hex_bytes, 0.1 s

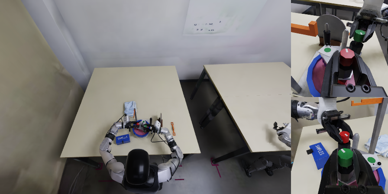R -19 902 398, -96 0 29, 29 4 95, 22. L -77 901 417, 97 20 15, 15 0 -99, 21. Camera 1072, -1 79 62, 100 2 0

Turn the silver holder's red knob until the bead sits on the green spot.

800800800800800800FFF8028098028B08047F7FFF
